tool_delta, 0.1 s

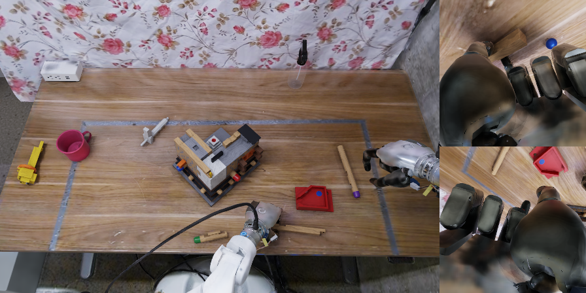R 378 769 351, -26 97 -2, 9 0 -100, 21, tips 2 -156 237, 3 -184 238, 9 -150 145, 31 -152 139, 49 -153 126. L 178 1031 289, 36 93 -4, 7 1 100, 15, tips -30 159 223, -30 185 222, -17 159 128, 3 163 122, 21 171 111. Camera 1041, 0 87 49, 100 0 0

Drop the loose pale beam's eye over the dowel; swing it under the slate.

R500500500500500500502t500499500i500501500m500500500 L482503470498499502485i500500500
